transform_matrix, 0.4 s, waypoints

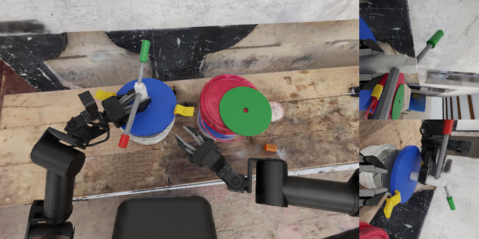R 336 -57 195, 73 64 -25, 69 -69 21, 29. L 448 67 230, 53 -85 -2, -84 -53 10, 30. Camera 151 -4 865, 33 -6 -94, -2 -100 5
right matrix: 0.033 0.688 0.725 0.336 0.324 -0.694 0.643 -0.057 0.946 0.214 -0.246 0.195; gripper: 0.029
left matrix: 0.092 -0.840 0.534 0.448 0.034 -0.533 -0.845 0.067 0.995 0.096 -0.020 0.230; gripper: 0.030

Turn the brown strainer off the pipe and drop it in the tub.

right matrix: -0.219 0.765 0.606 0.369 0.513 -0.438 0.738 -0.098 0.830 0.473 -0.297 0.314; gripper: 0.054
left matrix: 0.372 -0.719 0.586 0.458 0.357 -0.472 -0.806 0.068 0.857 0.509 0.081 0.290; gripper: 0.000
